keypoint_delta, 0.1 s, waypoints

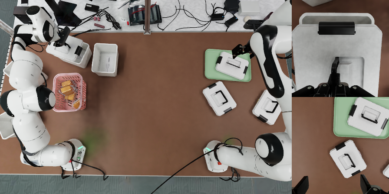R 517 825 381, 1 100 -7, 100 -1 -1, 89. L -584 1094 609, -1 100 0, -34 -1 -94, 8. Camera 1302, 0 98 19, 100 0 0

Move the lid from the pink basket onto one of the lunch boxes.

L501500501503499509498499493
